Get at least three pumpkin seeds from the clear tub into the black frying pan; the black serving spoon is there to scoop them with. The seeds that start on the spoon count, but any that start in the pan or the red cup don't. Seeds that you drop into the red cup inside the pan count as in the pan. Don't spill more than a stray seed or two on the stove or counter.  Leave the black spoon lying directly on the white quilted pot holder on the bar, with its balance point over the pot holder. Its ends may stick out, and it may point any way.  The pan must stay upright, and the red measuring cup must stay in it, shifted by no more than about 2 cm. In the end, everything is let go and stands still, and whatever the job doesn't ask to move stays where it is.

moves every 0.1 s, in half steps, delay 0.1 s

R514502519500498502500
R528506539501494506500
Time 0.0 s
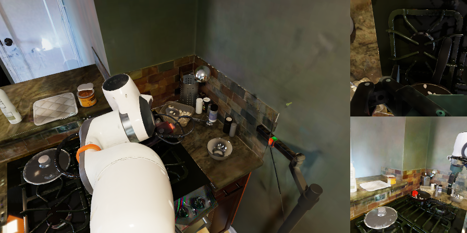C541 R475660391517596522414525455088e488581259

R546508562503492510500
R558508581503488512500
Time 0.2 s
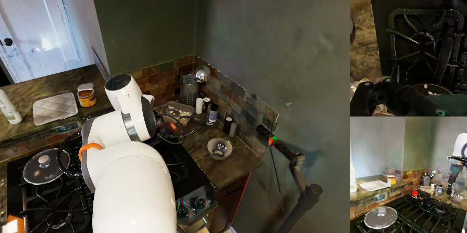C541 R478661394513596523414523454088e488580261

R563508590503488510500
R564508596503486510500
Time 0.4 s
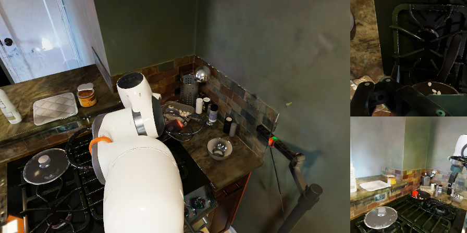C541 R482662398511596524414521453088e489579264

R560508599503486510500
R556508599503486512500
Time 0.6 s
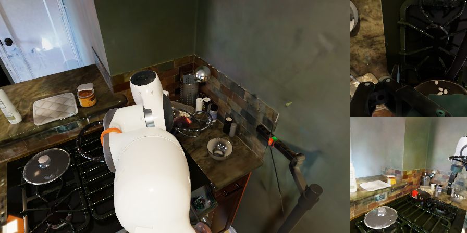C541 R488663405507596525415519450088e489577271

R556506599503486514500
R556506601503486514500
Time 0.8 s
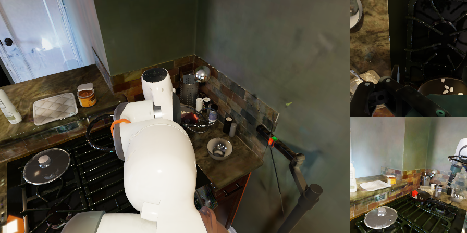C541 R492664411503597526416517448088e490575277

R558506601503486512500
R560506601505486512500
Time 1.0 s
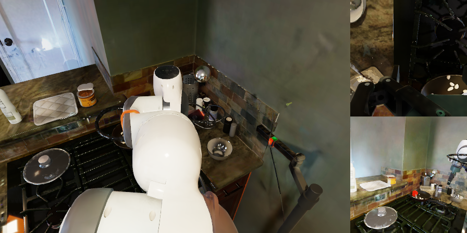C541 R495664415500596526417515446088e490574282

R560508602505486512500
R562508602505486510500
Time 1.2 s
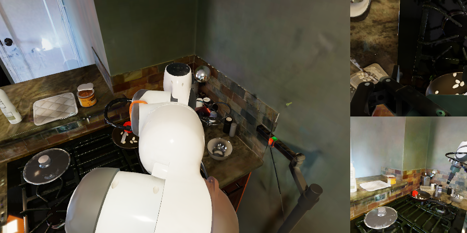C541 R500665423494596527418511443088e491573290

R565508604505486510500
R565506604505486508500
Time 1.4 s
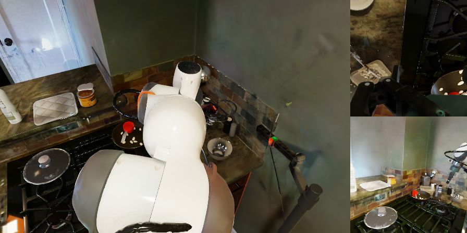C541 R503666427491596527419509442088e490573295

R567506606505486508500
R567506604505486506500
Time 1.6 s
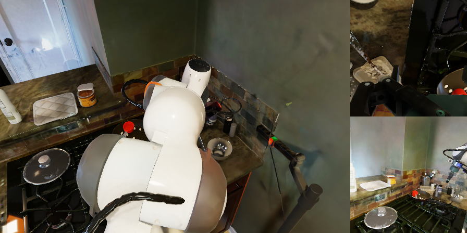C541 R509667435486595529421507439088e487573305

R566508602503486506500
R566508600503486506500
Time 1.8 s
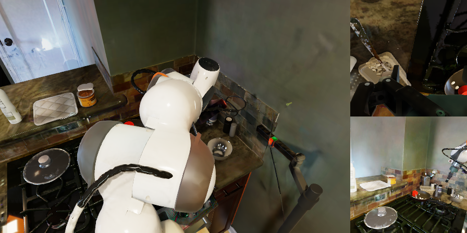C541 R513667441482594530422506438088e483574313

R566508600501484506500
R568508600501484506500
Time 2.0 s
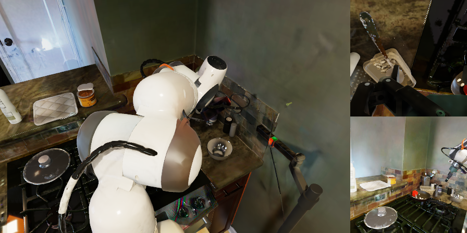C541 R517668447479593531423504436088e479576323

R570510600501484506500
R568520602501484506500
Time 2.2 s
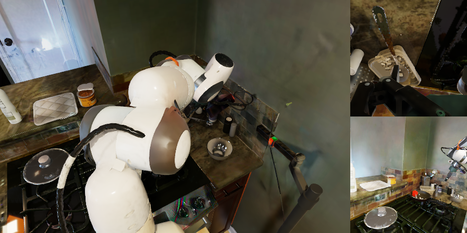C541 R521668451477592530425503434088e477579330

R562526598503484508500
R554530593503484508500
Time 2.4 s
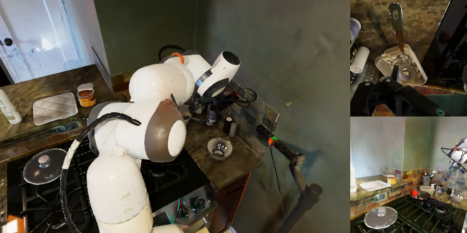C541 R525670457475592530426502432088e477584338

R542526574503488506500
R524530558500490504500
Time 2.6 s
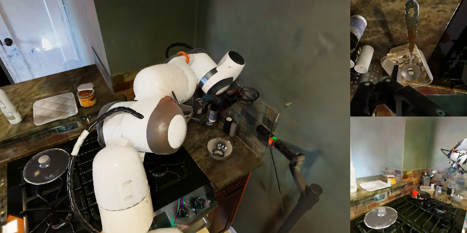C541 R529672462473591530428501431088e479589345

R506530544502492504500
R495528533502492504500
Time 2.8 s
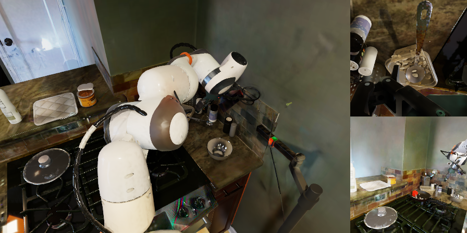C541 R530676465472592529429500430088e479592350

R493524527502494504500
R496518520504496504500
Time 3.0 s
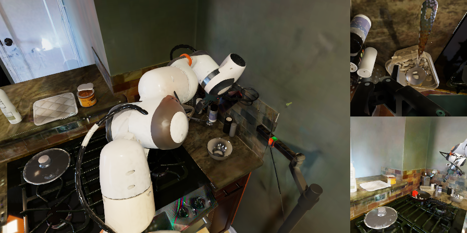C541 R529679466472592528429500429088e479594351

R498514520504496504500
R500512518504496504500
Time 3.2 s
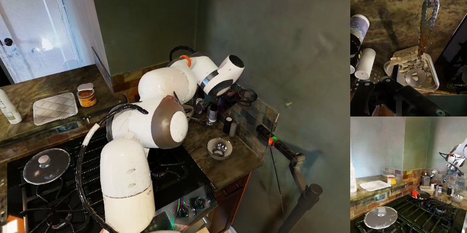C541 R529680466472592528429499429088e479594352

R502512520506496503500
R502514520506496503500
